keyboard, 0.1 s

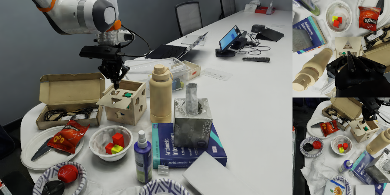R -131 371 688, 2 100 -3, -92 3 38, 0. Camera 558, -2 53 85, 100 4 0

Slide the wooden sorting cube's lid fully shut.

> a1 f1 s3
